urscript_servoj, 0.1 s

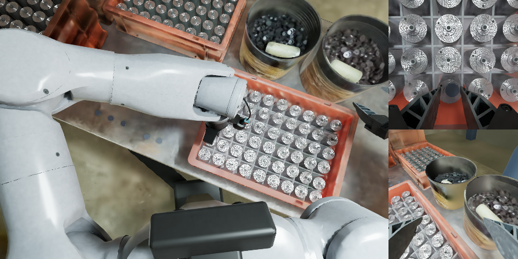R joints 14 57 -9 -127 55 32 49, 252 -408 279, 76 29 -58, 35 -94 -1, 78. L joints -9 -79 23 -108 -50 54 -37, 261 -66 108, -4 -8 -100, -89 46 0, 25. Camera 112 12 803, 20 -2 -98, -11 -99 0
servoj([0.2468, 0.9932, -0.1489, -2.2199, 0.9547, 0.5671, 0.8573]) # right
rq_move(0) # right
servoj([-0.1487, -1.3761, 0.4097, -1.8857, -0.8787, 0.9403, -0.6540]) # left
rq_move(175) # left

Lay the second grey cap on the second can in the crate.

servoj([-0.1516, -1.3755, 0.4081, -1.8857, -0.8853, 0.9381, -0.6515]) # left
rq_move(178) # left
